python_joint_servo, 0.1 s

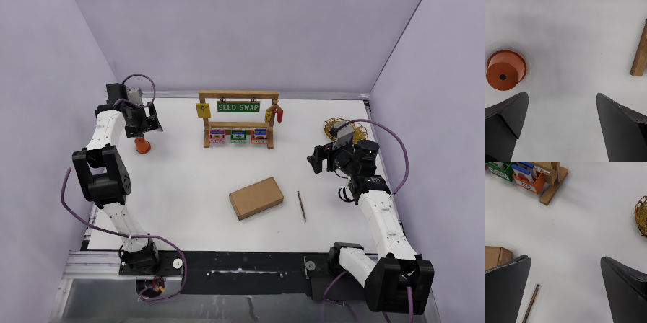R joints -4 61 42 -9 -27 -15, 330 -253 199, 81 40 -43, 44 -90 0, 78. L joints 12 114 94 -40 16 -4, 467 364 124, 53 -15 -84, 14 -95 26, 80. Camera -149 10 974, 50 0 -87, 1 -100 1
right.servo_j([-0.066, 1.060, 0.727, -0.149, -0.463, -0.253])
right.gripper.move(0.078)
left.servo_j([0.203, 1.986, 1.644, -0.691, 0.271, -0.072])
left.gripper.move(0.080)

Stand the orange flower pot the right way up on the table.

right.gripper.move(0.079)
left.servo_j([0.228, 2.049, 1.727, -0.831, 0.194, 0.097])
left.gripper.move(0.081)
